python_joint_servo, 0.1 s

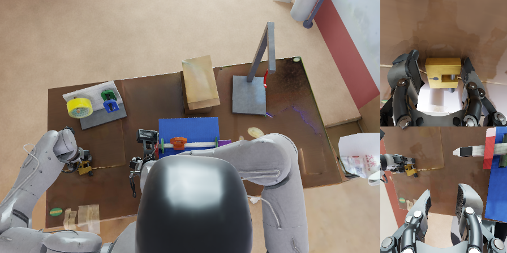R joints 33 -102 -31 -105 115 29 -33, 313 183 209, 41 42 -81, 13 -91 -40, 39. L joints 72 -31 -62 -85 15 33 -68, 332 461 11, 0 0 -100, 45 -89 0, 60. Camera 74 -3 1224, 35 2 -93, 10 -99 1
right.servo_j([0.577, -1.780, -0.538, -1.830, 2.007, 0.498, -0.574])
right.gripper.move(0.039)
left.servo_j([1.252, -0.534, -1.084, -1.477, 0.268, 0.569, -1.185])
left.gripper.move(0.060)

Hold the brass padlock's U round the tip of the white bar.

right.gripper.move(0.040)
left.servo_j([1.256, -0.535, -1.084, -1.482, 0.266, 0.573, -1.182])
left.gripper.move(0.019)
